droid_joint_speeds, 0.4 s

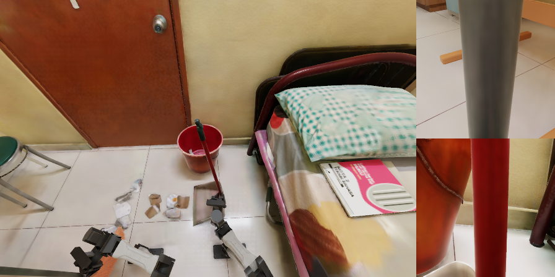R joints 32 47 13 33 44 -11, 292 -213 174, 98 -21 -2, -20 -96 20, 17. L joints 68 39 44 -46 -71 -38, -85 441 239, -78 59 -21, 60 80 -2, 15. Camera -86 -115 1209, 62 -3 -78, -5 -100 0

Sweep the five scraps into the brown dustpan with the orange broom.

[0.00, 0.00, 0.00, 0.00, 0.00, 0.00, 1.00, -0.80, 0.10, 0.15, -0.41, -0.12, -0.44, 1.00]
